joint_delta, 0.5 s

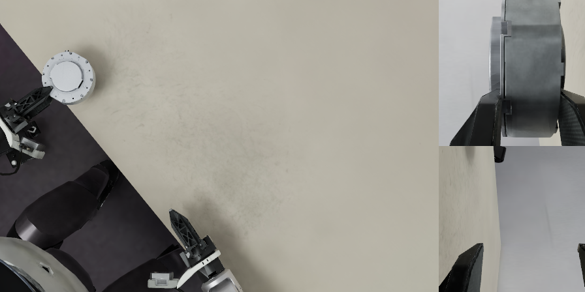R joints -27 -63 52 17 -59 -50 -50, 247 -90 102, 28 96 -1, 1 1 100, 54. L joints 10 67 -39 -2 30 4 50, 267 237 72, 97 -23 1, 0 -1 -100, 27. Camera 305 -145 1454, 7 6 -100, 65 -76 0

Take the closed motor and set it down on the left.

R500500500500500500501501 L496457478588513484534473
